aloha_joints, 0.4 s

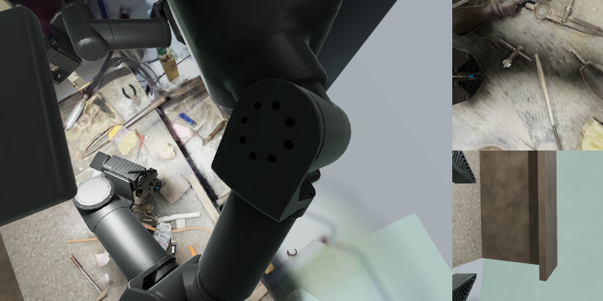R joints 1 -9 -1 -119 -8 41 5, 582 -228 224, 94 14 -30, 15 -99 1, 108. L joints -53 33 -82 -97 117 68 62, 286 89 13, 0 0 -100, -71 -70 1, 6. Camera 108 278 788, -11 -27 -96, -92 38 0
[-0.921, 0.570, -1.439, -1.695, 2.045, 1.189, 1.089, 0.05, 0.017, -0.150, -0.020, -2.077, -0.139, 0.708, 0.090, 1.00]

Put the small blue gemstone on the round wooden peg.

[-0.931, 0.582, -1.436, -1.719, 2.095, 1.186, 1.134, 0.00, 0.017, -0.150, -0.020, -2.077, -0.139, 0.708, 0.090, 1.00]
